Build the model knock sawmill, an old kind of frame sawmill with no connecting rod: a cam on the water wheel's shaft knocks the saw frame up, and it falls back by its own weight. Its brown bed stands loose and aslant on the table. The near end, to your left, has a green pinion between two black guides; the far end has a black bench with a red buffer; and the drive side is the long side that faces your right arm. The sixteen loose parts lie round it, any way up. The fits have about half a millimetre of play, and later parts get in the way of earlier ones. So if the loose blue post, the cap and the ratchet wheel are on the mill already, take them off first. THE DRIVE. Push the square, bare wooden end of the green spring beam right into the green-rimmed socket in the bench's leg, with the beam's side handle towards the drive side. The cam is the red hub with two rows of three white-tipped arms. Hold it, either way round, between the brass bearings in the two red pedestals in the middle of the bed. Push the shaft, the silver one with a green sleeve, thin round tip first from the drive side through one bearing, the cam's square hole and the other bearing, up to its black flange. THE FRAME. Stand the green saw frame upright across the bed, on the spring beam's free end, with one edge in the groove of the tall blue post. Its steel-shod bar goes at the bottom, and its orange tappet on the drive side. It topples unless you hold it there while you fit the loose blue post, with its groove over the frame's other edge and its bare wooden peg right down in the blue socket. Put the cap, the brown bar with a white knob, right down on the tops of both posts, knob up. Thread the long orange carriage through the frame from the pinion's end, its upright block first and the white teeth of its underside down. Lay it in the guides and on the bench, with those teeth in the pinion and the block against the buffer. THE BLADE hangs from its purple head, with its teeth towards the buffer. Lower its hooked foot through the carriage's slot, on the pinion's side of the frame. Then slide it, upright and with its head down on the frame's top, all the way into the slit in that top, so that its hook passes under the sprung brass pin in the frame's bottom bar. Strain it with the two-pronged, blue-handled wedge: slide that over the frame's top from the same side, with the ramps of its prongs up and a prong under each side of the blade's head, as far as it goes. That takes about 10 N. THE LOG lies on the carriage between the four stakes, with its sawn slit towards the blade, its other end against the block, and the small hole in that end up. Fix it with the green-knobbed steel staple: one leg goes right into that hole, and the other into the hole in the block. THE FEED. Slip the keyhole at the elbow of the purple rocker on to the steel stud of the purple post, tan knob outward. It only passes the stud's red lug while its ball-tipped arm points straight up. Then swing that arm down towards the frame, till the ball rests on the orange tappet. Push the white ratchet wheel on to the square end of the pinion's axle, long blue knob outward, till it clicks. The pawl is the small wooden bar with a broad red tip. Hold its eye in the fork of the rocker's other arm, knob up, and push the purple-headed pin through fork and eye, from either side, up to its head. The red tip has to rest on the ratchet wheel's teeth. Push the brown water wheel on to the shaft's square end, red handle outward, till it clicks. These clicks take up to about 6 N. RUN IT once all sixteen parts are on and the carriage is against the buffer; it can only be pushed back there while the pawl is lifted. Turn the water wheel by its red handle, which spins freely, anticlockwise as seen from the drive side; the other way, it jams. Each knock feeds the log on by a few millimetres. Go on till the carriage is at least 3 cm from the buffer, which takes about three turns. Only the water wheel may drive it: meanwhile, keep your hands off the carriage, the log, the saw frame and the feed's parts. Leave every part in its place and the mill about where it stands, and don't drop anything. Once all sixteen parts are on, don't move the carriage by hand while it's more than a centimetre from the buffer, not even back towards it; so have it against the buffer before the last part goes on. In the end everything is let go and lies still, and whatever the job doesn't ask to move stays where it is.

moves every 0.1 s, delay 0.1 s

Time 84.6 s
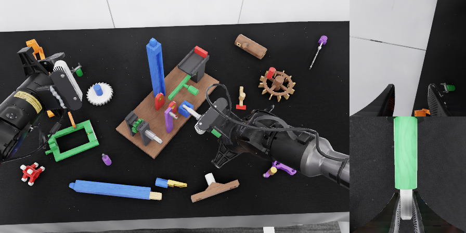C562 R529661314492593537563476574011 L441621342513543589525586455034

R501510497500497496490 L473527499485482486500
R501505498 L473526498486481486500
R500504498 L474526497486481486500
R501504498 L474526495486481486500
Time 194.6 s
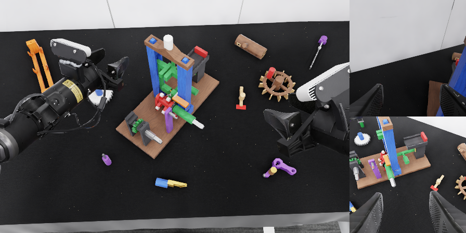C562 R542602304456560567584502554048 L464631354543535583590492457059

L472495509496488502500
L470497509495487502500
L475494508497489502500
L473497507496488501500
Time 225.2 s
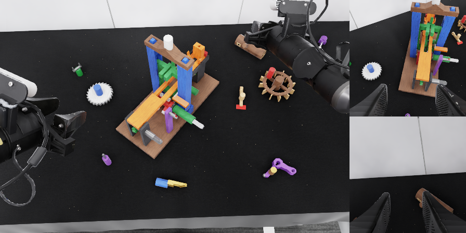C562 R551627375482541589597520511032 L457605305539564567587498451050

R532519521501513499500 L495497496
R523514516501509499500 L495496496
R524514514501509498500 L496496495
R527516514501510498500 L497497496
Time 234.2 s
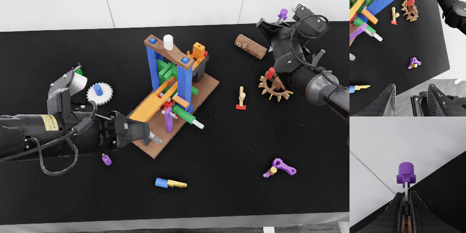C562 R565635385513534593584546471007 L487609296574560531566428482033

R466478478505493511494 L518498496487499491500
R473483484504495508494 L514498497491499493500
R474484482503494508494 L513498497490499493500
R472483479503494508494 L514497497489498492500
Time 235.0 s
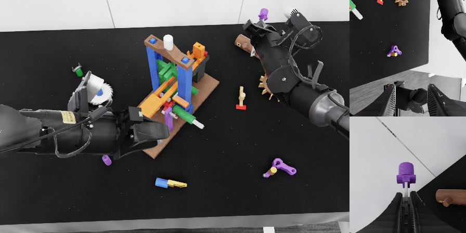C562 R549624372496528596574565484007 L496608294582553519554416502033

R470482470503492512493 L512495497487498492500
R477486478502494508493 L509496498490498494500
R478487476502493508493 L508495497490499494500
R477487472502493510494 L507495496488499494500
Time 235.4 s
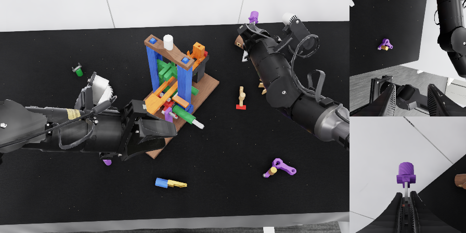C562 R542619364487524596567574490007 L499606294586549516547413513033

R474485466502492513493 L507494495486499493500
R481488476501494509493 L505496496490499495500
R482489474501493508493 L509499498491500495500
R481489470501492510493 L515501500492500495500
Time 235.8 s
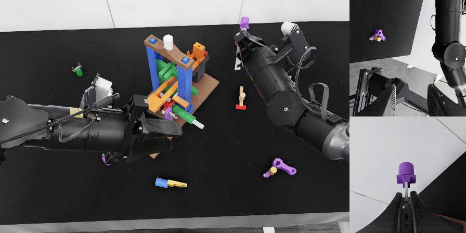C562 R536615355478521595557582495007 L501604292588545513542412523033

R478488464501491512493 L518503501492499495500
R477487461500490513493 L520504501494499497500
R478488460500490513493 L519506502497499498500
R481490462499490512493 L517507502
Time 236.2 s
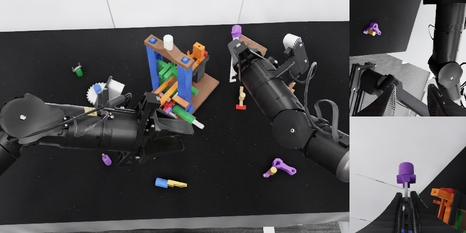C562 R530611343466517593544590500007 L507606292590543510539413529033

R483491461499490513493 L511504503
R483492459498489513493 L506502502
R485494463498490512493 L503501501
R487495461497490512493 L502500501
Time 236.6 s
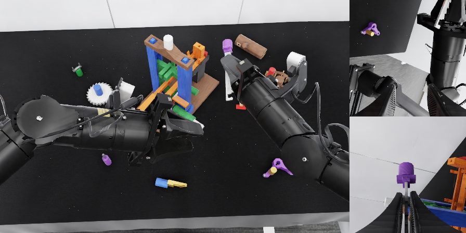C562 R526608333456513589532595501007 L509607293590543510538412529033

R488496458497489513493
R490497463497490511493
R491498462496489512493
R491499459496488513493
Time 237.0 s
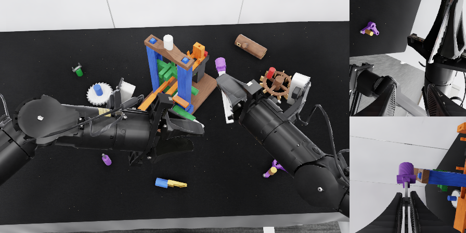C562 R522606319444509582516599500007 L510607293590542510538412530033

R493500465496490511493
R495501463495489511493
R496502460495488512493
R497502467495490510493
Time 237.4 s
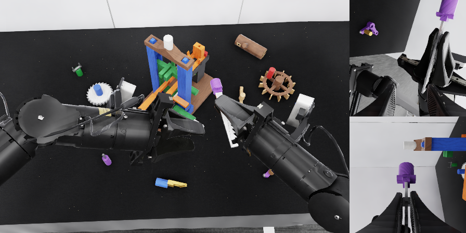C562 R521606307433505574501600494007 L510607293590542510538412529033

R498504468495490509493
R499504470495491509493
R500505470495491508493
R500504480497494505493
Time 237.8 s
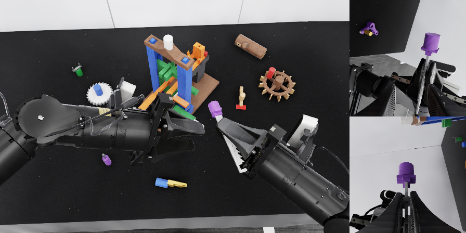C562 R521607297425502566492599488007 L510607293590542510538412529033

R501503484497495505493
R501503485497495505493
R501504485496495505493
R501503486498495504493
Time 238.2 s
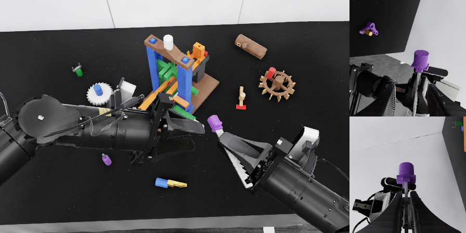C562 R521608293422501563487598483007 L510607293590542510538412529033

R501503489499496502493
R500503490499496502493
R500504490499496502493
R500504489498496502493
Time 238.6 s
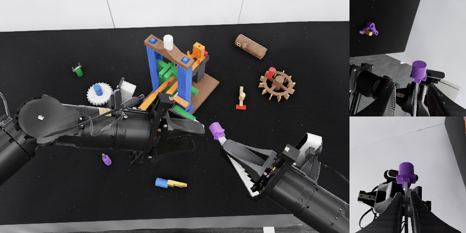C562 R522608290420498560483597480007 L510607293590542510538412529033

R501504490499497502493
R500503493
R501502496
R501500499
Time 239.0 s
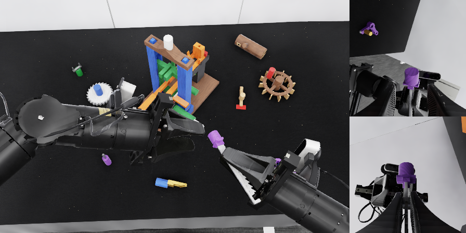C562 R522609287418499557483596477007 L510607293590542510538412529033

R502499499
R502499500
R502499500
hold
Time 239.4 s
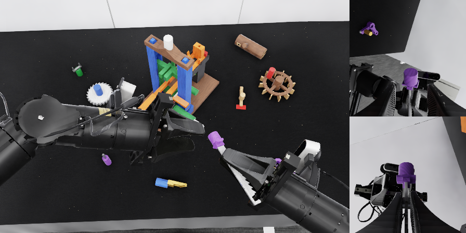C562 R522609287418499557483596478007 L510607293590542510538412529033

hold
hold
hold
hold
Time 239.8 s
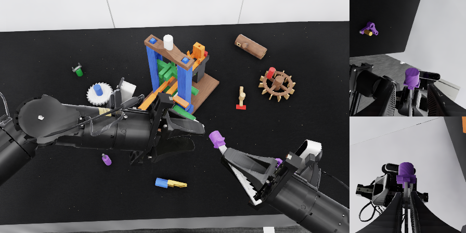C562 R522609287418498558482596479007 L510607293590542510538412529033

hold
L508503500499501500500
L514504500499502500500
L518504500499503500500
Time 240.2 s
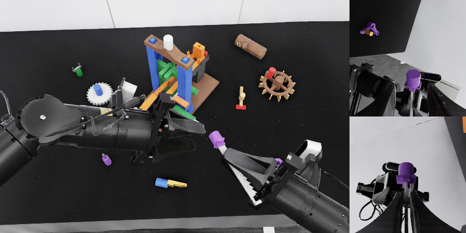C562 R522609287418498557482596479007 L511609294590543509539413531033

L513499499
L511498499
L511498499
L511498500
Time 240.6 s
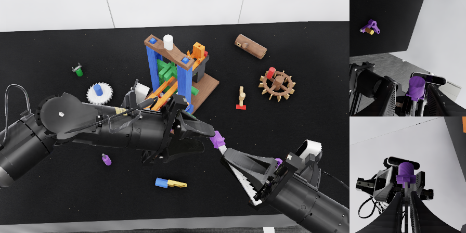C562 R522609287418498557482596479007 L515611294590543507539413531033

L511498500
L509497499
L509497499
L509497499
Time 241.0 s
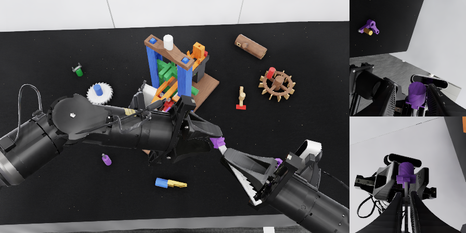C562 R522609287418498557482596479007 L518612294590544507540414531033

L507497499
L505496499
L503495499
L503494499
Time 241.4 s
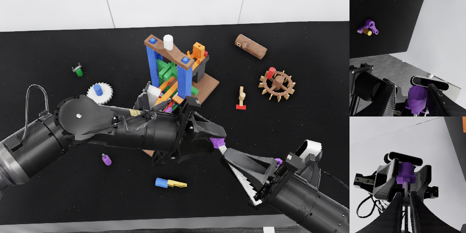C562 R522609287418498557482596479007 L519613294590543507539413531033

L503494499
L502494499
L501496499
L501498499
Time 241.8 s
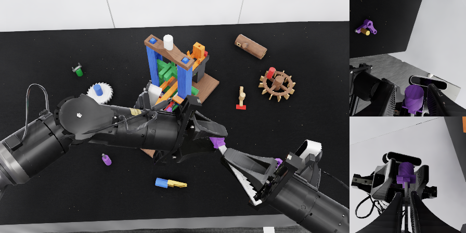C562 R522609287418498557482596479007 L519612294590543507539413530033

L501498499
hold
hold
hold
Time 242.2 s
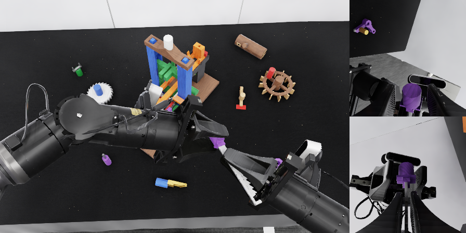C562 R522609287418498557482596479007 L520611294590542507539413530033

hold
L499501501
L499502501
L499502501
L499502501
L499502501
L499502501
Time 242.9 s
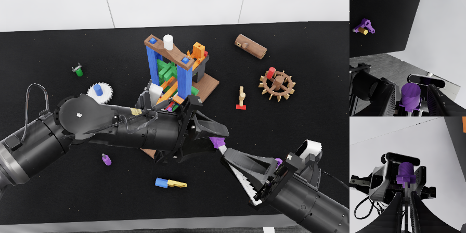C562 R522609287418498557482596479007 L520611294590542507539412529033

L499502501
L499502501
L499502501
hold
L500501500500500501467
L500501500500500501467
L500501500500500500483
L500501500500500500483
